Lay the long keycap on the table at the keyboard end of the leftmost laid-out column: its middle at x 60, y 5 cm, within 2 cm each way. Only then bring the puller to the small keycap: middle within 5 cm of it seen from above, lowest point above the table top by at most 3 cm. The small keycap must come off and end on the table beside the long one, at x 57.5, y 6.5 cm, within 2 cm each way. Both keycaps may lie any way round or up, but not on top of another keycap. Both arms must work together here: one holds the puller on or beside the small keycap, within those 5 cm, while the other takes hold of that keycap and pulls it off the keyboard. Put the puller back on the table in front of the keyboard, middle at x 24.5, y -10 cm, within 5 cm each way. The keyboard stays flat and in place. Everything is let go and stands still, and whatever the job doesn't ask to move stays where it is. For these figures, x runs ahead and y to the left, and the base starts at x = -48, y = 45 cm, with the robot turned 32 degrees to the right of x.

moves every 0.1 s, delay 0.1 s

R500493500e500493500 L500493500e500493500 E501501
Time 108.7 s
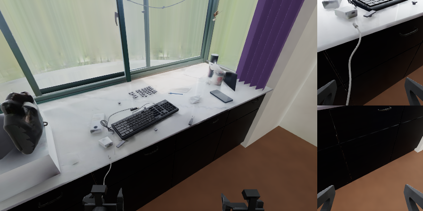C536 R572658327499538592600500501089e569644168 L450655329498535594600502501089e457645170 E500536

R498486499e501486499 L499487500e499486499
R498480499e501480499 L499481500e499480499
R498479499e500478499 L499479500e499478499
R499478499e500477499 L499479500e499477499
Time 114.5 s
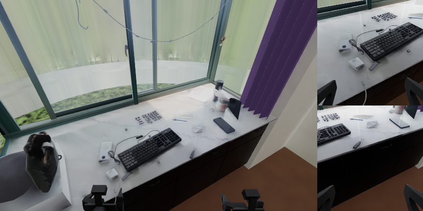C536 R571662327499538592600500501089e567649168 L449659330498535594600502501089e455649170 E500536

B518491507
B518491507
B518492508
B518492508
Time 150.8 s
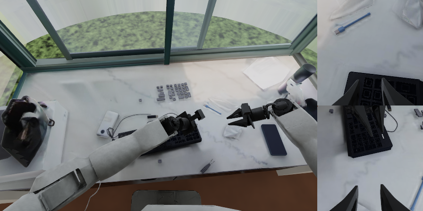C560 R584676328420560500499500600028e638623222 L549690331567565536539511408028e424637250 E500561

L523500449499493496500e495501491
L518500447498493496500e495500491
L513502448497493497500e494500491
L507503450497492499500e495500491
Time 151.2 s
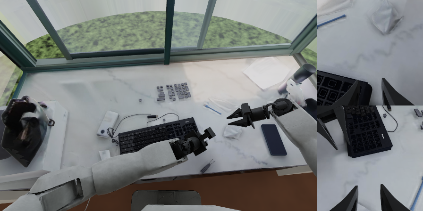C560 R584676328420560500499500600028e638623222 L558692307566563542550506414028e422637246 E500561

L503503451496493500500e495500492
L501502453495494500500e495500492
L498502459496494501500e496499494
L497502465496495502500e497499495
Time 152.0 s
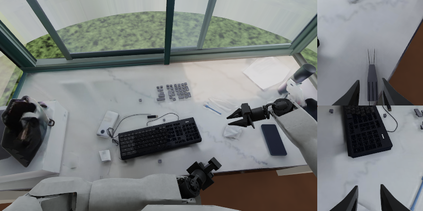C560 R584676328420560500499500600028e638623222 L556696279557569545562501421028e419638242 E500561

hold
L500498501
L501498501
L501498500
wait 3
L501504500499499500508
L501510500499499500508
L500513500499499500509
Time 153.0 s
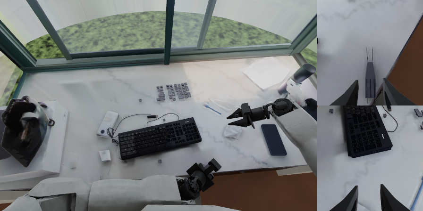C560 R584676328420560500499500600028e638623222 L556697278556569545563500422035e419638241 E500561

L500512500500499500505
L501510500e504504490
L502508499e505504489
L501506496
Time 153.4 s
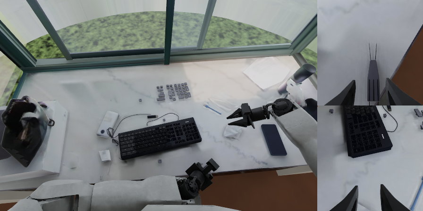C560 R584676328420560500499500600028e638623222 L556701279555569547564500423039e420639240 E500561

L501505497
L501506500
L501507500
L501505500
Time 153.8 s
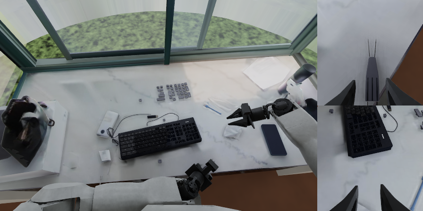C560 R584676328420560500499500600028e638623222 L556704279555569546564500423039e421640238 E500561

L501502499500500500461
L501500500500500500461
L502499500500500500476
L501499500500500500484
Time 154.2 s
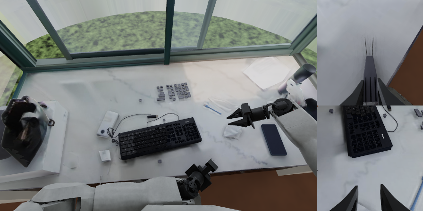C560 R584676328420560500499500600028e638623222 L556704279555569546564500423017e422640238 E500561

L501499500500500500484
L501500500500500500484
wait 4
R492501498 L499491500
R484503495500498500500 L499483500
R473506492500496499500 L497471501
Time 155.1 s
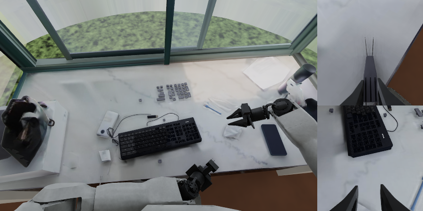C560 R582677328421561499498500600028e637624222 L557702278556569546564500423017e421640238 E500561

R464507490500496500500 L493464504
R473503493 L493474505
R474502494500498500500 L483486510498496499490
R471505493500497499500 L471492515497493498490
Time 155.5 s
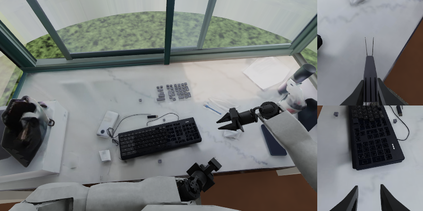C560 R570680324421561495494500600028e633627222 L555692279556569546565497424017e416638238 E500561

R469505493501497500500 L466492517497492498490
R465505492500496500500 L465497514497492498490e476490485
R465505491500496500500 L465500513497492498490e477490484
R467503493501497500500 L467500511497493497490
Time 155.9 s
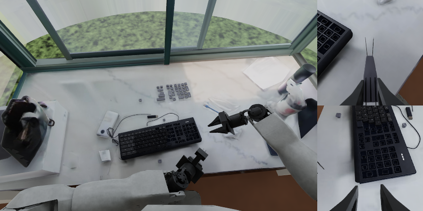C560 R558684320423563490488501599028e629630222 L541690288552569551574493433017e408635235 E500561

R467503493501497500500 L467501511496493497490
R466504493500496500500 L464499516497492497490
R466504493500497500500 L466498517498493497490
R466504494501497500500 L466499514497493497490
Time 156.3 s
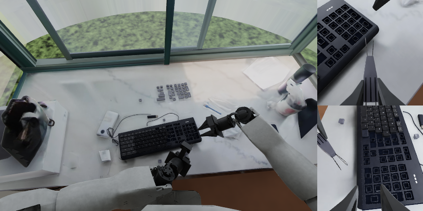C560 R547687317423563487484501599028e625633223 L530690293550569553579488440017e401631231 E500561

R466504493501497500500 L465500514497492497490
R467504493500497500500 L467499514498493497490
R466504494500498500500 L467499514498493497490
R466505495501498500500 L466499515498493497490
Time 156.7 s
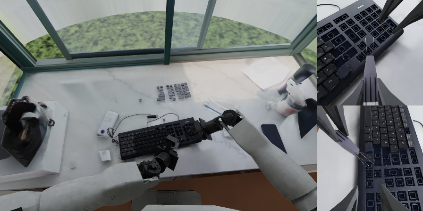C560 R533690313425564483479501598028e618637224 L516690300548568556585481450017e393625229 E500561

R467506494 L467498514498493497490
R480502497 L480499508498496498490
R484502498 L484500506499496498490
R484504499 L486500507499496497490
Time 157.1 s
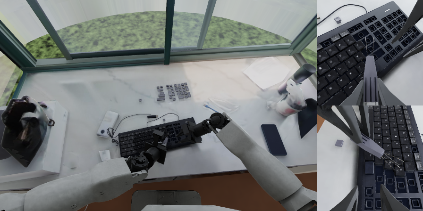C560 R523692310424563482477500597028e613639225 L506690305545568558588478457017e388621227 E500561

R485504498 L484502506498496498490
R485503497 L483501507499496499490
R487502498 L486500507500497499490
R493501500 L493500502
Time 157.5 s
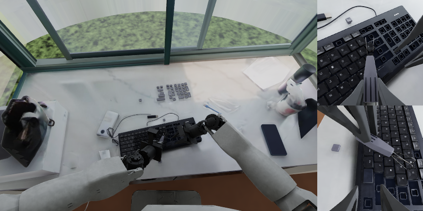C560 R518694310425563483478500597028e610640225 L502690307545567559589475462017e386620226 E500561

R495501500 L496503501
R494501501 L498504501
R492502500 L498505501
R491501499 L498505501
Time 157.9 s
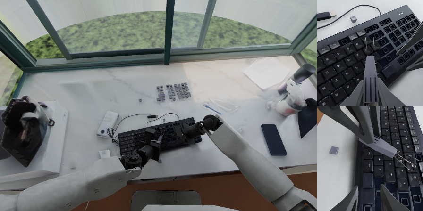C560 R516695309425564483478500597028e609641225 L499692308544567560589475462017e385619226 E500561

R492501499 L499505501
R495500500 L500503501
R498500501
L501498500
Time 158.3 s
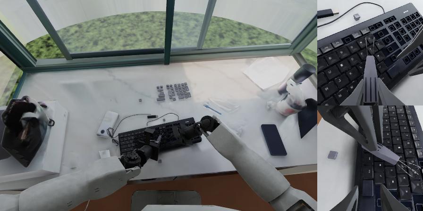C560 R514695309425563483478500597028e607642225 L499694308544567560589475463017e386620226 E500561

L501498500
R499499502 L501498500
R499498502 L501498500
hold
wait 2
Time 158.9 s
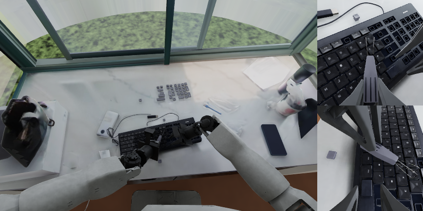C560 R514696309425564483478500598028e607642225 L499694308544567560589474463017e386620226 E500561

hold
R499501499 L504504500
R498503498 L508509499500499500490
R498502498 L508508499
R498504496 L507507498
R497505496 L505507500
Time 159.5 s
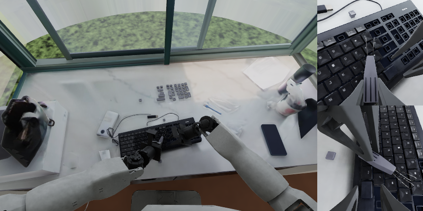C560 R513696309425564483478500598028e607642225 L502697308545567560589474463017e388622226 E500561

R497506496 L503507500
R498506496 L502506500
R499506497 L501505500
R500506497 L501504500
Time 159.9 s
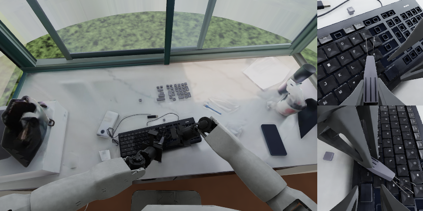C560 R512698309425564484478499598028e606642225 L503699308544567560589474463017e390623226 E500561

R500507497 L500505499
R499507497 L500506499
R499504497 L500505499
R500501498 L499504498
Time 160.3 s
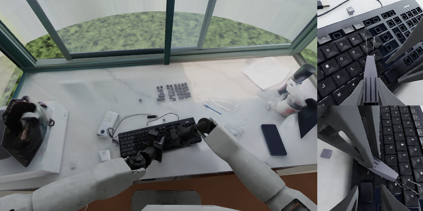C560 R512700309425564484478500598028e605643225 L503700309544566561589474463017e390624226 E500561

L499503499
L499503499
L499503498
L498503499
L499503499
L499503499
L499502499
L498502499
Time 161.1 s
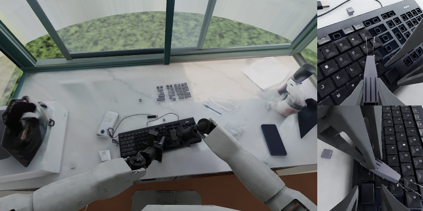C560 R512701308425564483478500598028e605643225 L503700309544566561589474463017e391624226 E500561

L498503499
L499502499
L499502499
R500500498 L499502499
R501502497 L499502499
R500501498500500500472 L499502498
R500500499500500500472 L499502499
R500499500500500500485 L499502499
R500499500500500500485 L499502498
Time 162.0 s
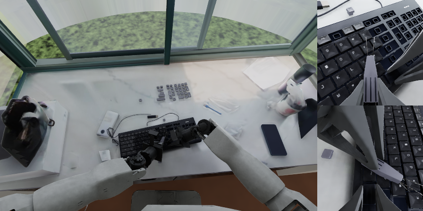C560 R512701307425564484478500598016e605643224 L503700309544566561589474463017e391624226 E500561

R500499500500500500485 L498502499
R499497501 L499503498
R497495501 L499503499
R496493502 L498503499
R496493502 L498504499
R495492502 L498504499
R494491501 L498504499
R494490501 L498504499
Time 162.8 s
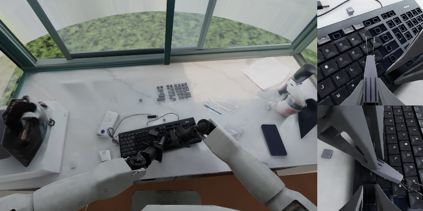C560 R512701307425565484479500598016e605643224 L503700309545565561589474463017e391624226 E500561

R494489501 L498504499
R494488501 L498504499
R494486501 L498504499
R494485501 L498504499
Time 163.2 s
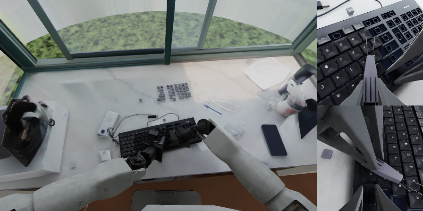C560 R512701308426566484479501598016e605643224 L503700309545565561589474463017e391624226 E500561

R493484500 L498504498
R494481499500498503490 L497504498
R495479498500498503490 L497505498
R494480498500498503490 L497505498
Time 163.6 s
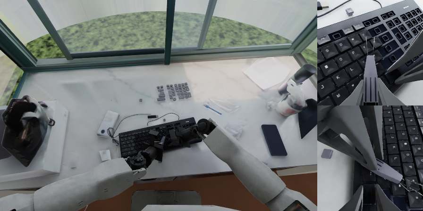C560 R512700308427566484480501598016e606643224 L504700309545565561589473463017e391624226 E500561

R495481498500498503490 L497505498
R499489498 L497504498
R503492499 L497504498
R502493500 L497504498
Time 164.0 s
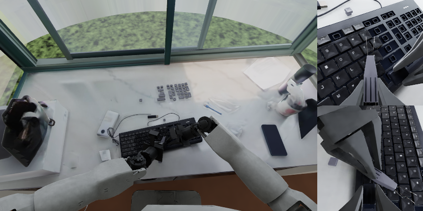C560 R511694307425564483478500597016e606642224 L504700309546565561589473462017e391624226 E500561

R502496500 L497504498
R501498500 L497504498
R500498500 L497504498
R500497500 L497504498
R500498500 L497504498
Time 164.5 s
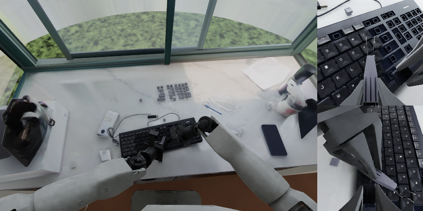C560 R511693307425564483477500597016e607642224 L504700309545565561589473462017e391624226 E500561

L497504498
L497504498
L497504498
L497504498
L497504498
L497504498
L497504498
L497504498
R504493504 L495497496
R508487508 L493490495
R507485522 L496482488499501501490
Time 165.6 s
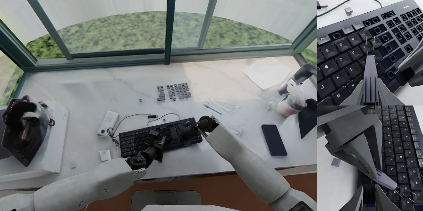C560 R512692307425564482477501597016e607642226 L503700308545566560589474463017e390624226 E500561

R504485533 L497476483500502501490
R501488530 L500480487
R495490531 L506490481501505502490
R493495533 L509497475502507504490
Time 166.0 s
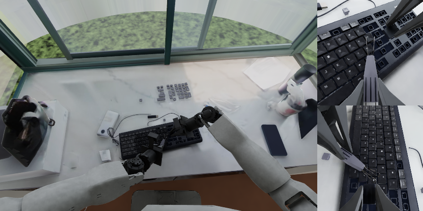C560 R515688317425564483478500598016e607641232 L503694303545567559588475460017e387621224 E500561

R492498535 L513496470502508504490
R491495539 L519495476503508503490
R491496541 L524496481503508503490
R492497539 L527496484503508503490
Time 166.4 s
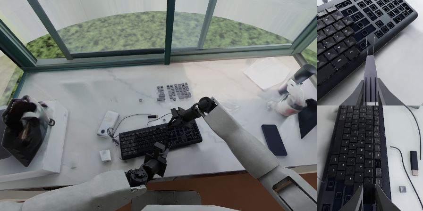C560 R513688330425564483478501598016e601640242 L508695291548568555585482450017e387622223 E500561

R491498538501502499490 L532497490503508503490
R490502538502503497490 L534497499504508503490
R490503536502504497490 L535496503504507502490
R490503537502504497490 L535496506504507502490
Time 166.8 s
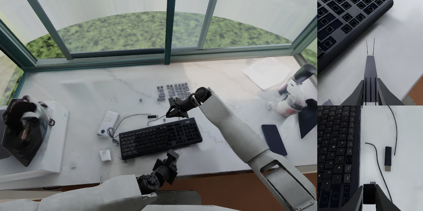C560 R511690344426566485481501598016e593638253 L520697285550570551579488439017e394627225 E500561

R490505537501504496490 L535498507504507503490
R490505536501504496490 L534498506504507502490
R490502532501503497490 L530496507504506501490
R492502527501503497490 L524496506503504501490
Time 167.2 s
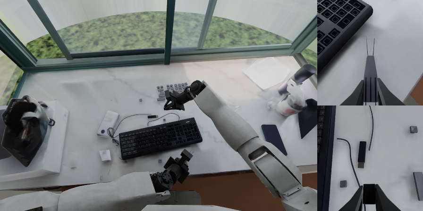C560 R508693357429570490487501599016e586635262 L533698287552570550573494432017e403632231 E500561

R494502522502502498490 L518497505502503501490
R494501517501501498490 L515496504502503500490
R495501513 L512496504502502500490
R495500512501501499490 L510496503501502500490
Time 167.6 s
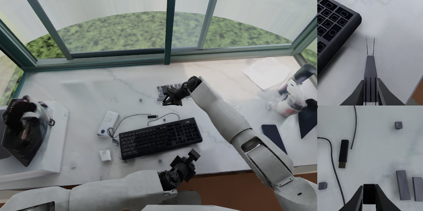C560 R507695364431572492490501600016e580632268 L539699288553570549570497429017e408635234 E500561

R496499511 L509496502501502500490
R497499509501501499490 L508496503
R497499509 L508496503502502500490
R496499509 L508496502
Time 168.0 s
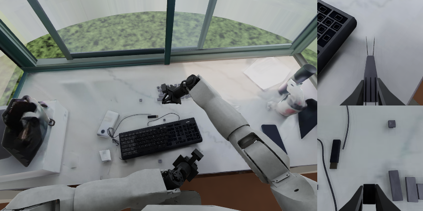C560 R506696368432573494492501600016e578631271 L542699288553570548568499427017e411636235 E500561

R496499508501500499490 L507496502
R497498506 L504496502
R498498503 L502495502
R498498502 L501495502
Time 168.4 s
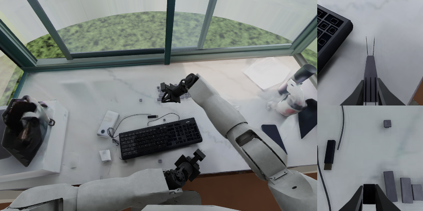C560 R505696370432573494492501600016e576630273 L544700288554569548568499426017e412636236 E500561

R498498502 L501495501
R499498502 L501495501
R499498502 L501495501
R498498501 L500497502
R499498501 L500497501
L500497501
L500498501
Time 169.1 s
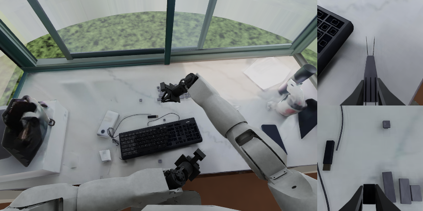C560 R505696370432573494492500600016e576629273 L544699288554569549568499426017e412636236 E500561

hold
hold
R495503498 L500503500
R489507497 L500506500
R486510496 L500508500
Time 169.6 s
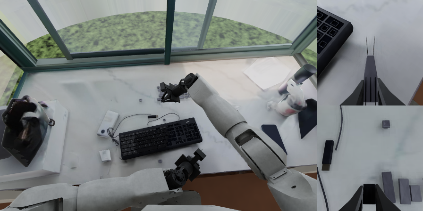C560 R505697370432573495492500600016e575629273 L544699289554569548567499426017e412636236 E500561

R486509496 L501508499
R490507498 L502506498
R494505500500499500490 L501505498500501500490
R497502500 L501503499
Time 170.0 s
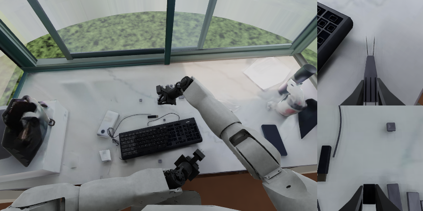C560 R500701369432573494492501600016e571630274 L544702289553569548567500426017e413637236 E500561

R498502501 L500503499
R499505501 L501502501
R500507500 L501503500
R499507499 L501503500
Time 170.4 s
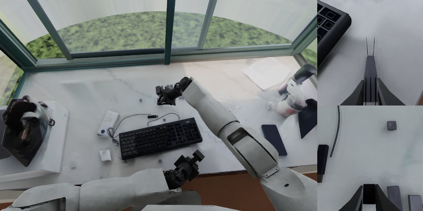C560 R499703369432573494491500600016e570629275 L544704289553569548567500426017e413637236 E500561

R499504500 L501502499
R499501500500500500514 L501501499500500500518
R499498501501500500512 L500501499500500500518
R500498501501500500510 L500501499500500500516
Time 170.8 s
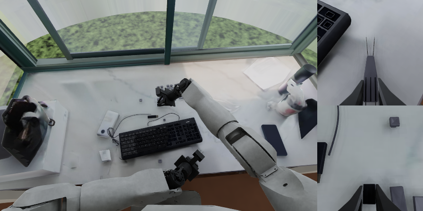C560 R499705369432573494491501600021e569629275 L544705289554569548567500426024e413637236 E500561

hold
hold
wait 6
R500491500 L500491500
R500482500 L500482500
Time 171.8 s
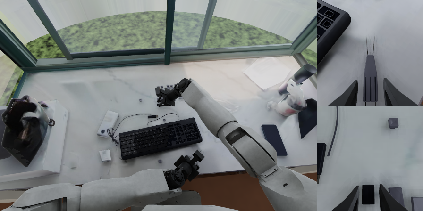C560 R498703369432573494491499600026e570629274 L544705288554569548567500426033e412636236 E500561

R505471500 L495470498
R512465500 L488463499
R527463500 L471463497
R538463501 L460466494
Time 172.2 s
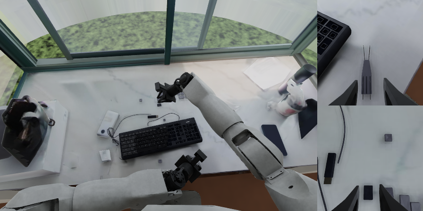C560 R500691369432573494490499599026e575630273 L543693286556568548566499425033e408634236 E500561

R541468501 L455472491
R539472500 L458475493
R528479498 L468480494
R520484498 L476486495
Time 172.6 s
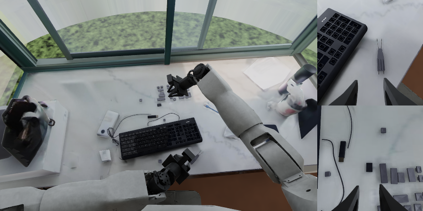C560 R515678370433574495491498600026e587629271 L528681284555568548566500425033e394626233 E500561

R510492498 L488492497
R503498498 L494497499
R500501498
R500501498
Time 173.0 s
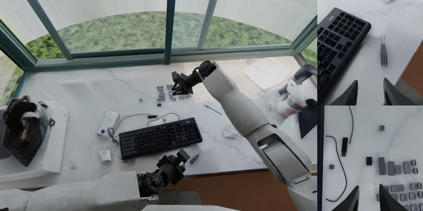C560 R519675370433574495491498600026e591629270 L524678283555568548566500425033e390622232 E500561

R500501498
R500501498
hold
hold
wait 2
